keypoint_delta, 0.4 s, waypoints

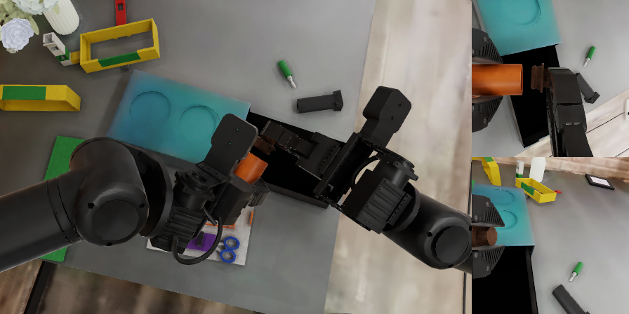R 66 731 281, -47 68 56, 70 67 -22, 26. L 14 757 213, 25 88 39, 83 1 -56, 43. Camera 901, 0 95 31, 100 0 0

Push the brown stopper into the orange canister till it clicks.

R502498502500512484482495489 L500500500489501507510501493
